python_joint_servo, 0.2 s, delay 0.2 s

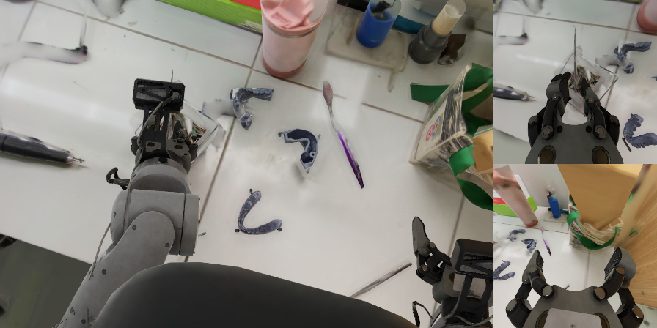R joints -127 -78 96 -135 -78 -4 16, 353 -241 172, 95 14 -29, 15 -99 0, 121. L joints 100 -96 -73 -117 113 24 -62, 381 204 73, 63 26 -73, 23 -96 -14, 17. Camera 187 16 1004, 18 6 -98, 29 -96 0
right.servo_j([-2.215, -1.362, 1.670, -2.353, -1.368, -0.070, 0.277])
right.gripper.move(0.121)
left.servo_j([1.743, -1.680, -1.267, -2.040, 1.970, 0.411, -1.083])
left.gripper.move(0.017)

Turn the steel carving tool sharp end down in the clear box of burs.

left.servo_j([1.712, -1.702, -1.256, -1.995, 2.029, 0.439, -1.104])
left.gripper.move(0.016)
